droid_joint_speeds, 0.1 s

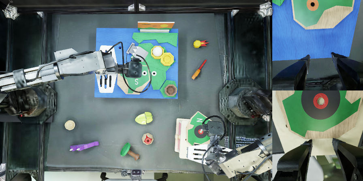R joints 38 -13 33 1 68 132, -184 -249 125, -3 0 -100, -8 -100 1, 34. L joints 15 8 0 1 83 15, 107 104 176, 0 3 -100, -100 1 0, 35. Camera 6 -14 861, 5 2 -100, 0 -100 -2

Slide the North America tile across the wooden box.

[0.11, -0.01, -0.48, -0.01, 0.48, 0.14, 0.43, 0.00, -0.04, -0.01, 0.00, 0.06, 0.03, 0.40]
